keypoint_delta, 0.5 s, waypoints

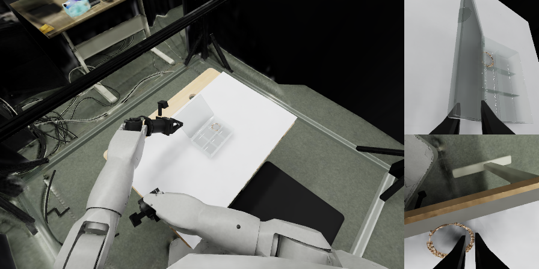R -172 851 142, -9 99 13, -57 -16 80, 10. L -101 761 474, 74 53 41, 67 -52 -54, 21. Base. Camera 865, 0 87 48, 100 0 0

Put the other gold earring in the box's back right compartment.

R499501499493499510504501494 L500500500503498497497502502 B500500500
